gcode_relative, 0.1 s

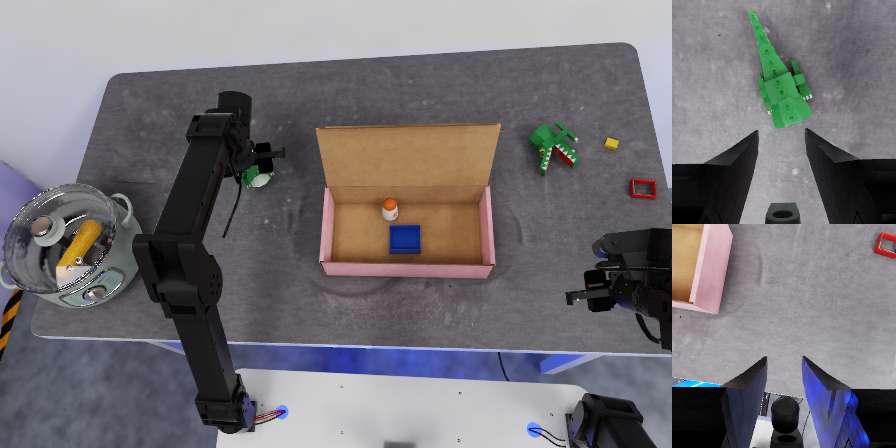R 216 -314 172, 41 6 -91, 13 -99 0, 30. L 482 320 106, 28 16 -95, 16 -98 -11, 41. Camera -13 2 944, 40 14 -91, 4 -99 -13

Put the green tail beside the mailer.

T1 G91 G1 X0.0 Y0.0 Z0.0 A0.0 B0.0 C0.0 S30.3
T2 G91 G1 X7.2 Y1.3 Z-4.7 A-0.9 B-0.7 C4.1 S42.3
